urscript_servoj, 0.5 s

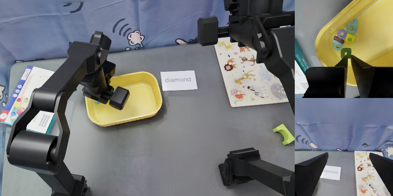R joints 1 71 73 -44 1 0, 354 -231 283, 75 -2 -66, -1 -100 2, 85. L joints -19 103 71 -61 -1 14, 288 134 59, -5 4 -100, -54 -84 0, 5. Camera -22 42 784, 37 -7 -93, -16 -99 1
servoj([0.0108, 1.2345, 1.2723, -0.7647, 0.0239, -0.0048]) # right
rq_move(2) # right
servoj([-0.3278, 1.8030, 1.2341, -1.0617, -0.0179, 0.2369]) # left
rq_move(241) # left

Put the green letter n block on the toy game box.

servoj([-0.3295, 1.7830, 1.3101, -1.1624, -0.0163, 0.2328]) # left
rq_move(255) # left
